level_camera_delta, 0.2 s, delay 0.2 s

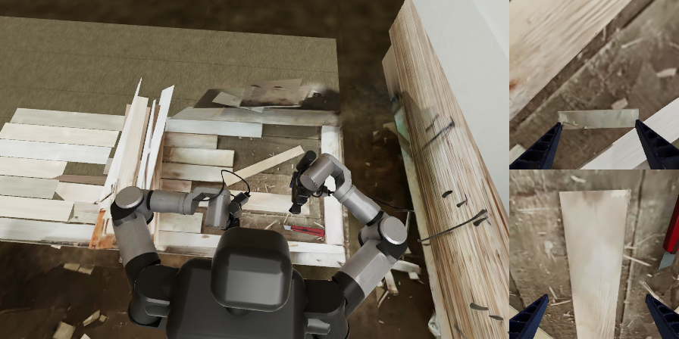R 165 1053 353, -12 99 1, -8 0 -100, 101. L -87 1096 267, 9 99 12, 71 2 -70, 78. Camera 1141, 1 91 42, 100 -1 0

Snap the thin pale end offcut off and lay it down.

R499500499500499500501 L506519493500492498484
